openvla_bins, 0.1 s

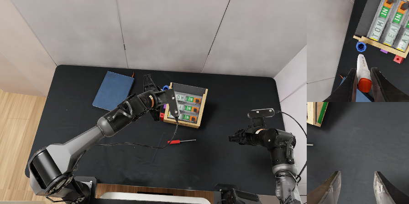R 349 127 835, -5 9 100, 99 -10 6, 40. L 23 -29 804, 34 -20 92, 23 96 13, 17. Camera 1012, 1 -41 -91

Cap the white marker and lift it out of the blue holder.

128 128 128 128 128 128 103 109 130 136 117 123 107 0
